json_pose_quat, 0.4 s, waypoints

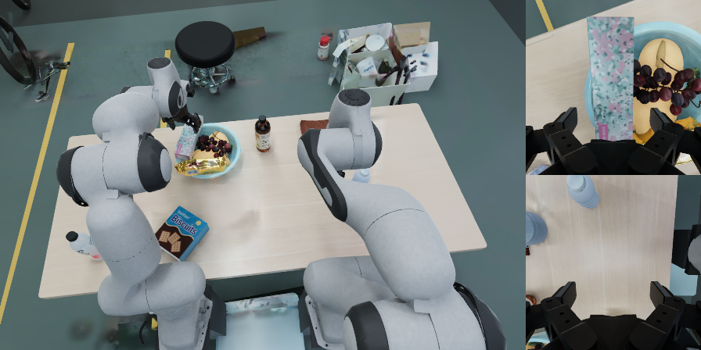R 330 -243 310, -1 -1 -100, -100 -3 1, 85. L 620 262 178, 0 0 -100, -25 -97 1, 85. Camera -154 -32 1176, 49 0 -87, -4 -100 -2
{"right": {"position": [0.330, -0.243, 0.310], "rotation": [0.006, 0.717, -0.697, -0.003], "gripper": 0.085}, "left": {"position": [0.620, 0.262, 0.178], "rotation": [0.003, 0.992, -0.126, -0.002], "gripper": 0.085}}

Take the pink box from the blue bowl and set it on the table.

{"left": {"position": [0.636, 0.263, 0.136], "rotation": [0.003, 0.993, -0.116, -0.002]}}
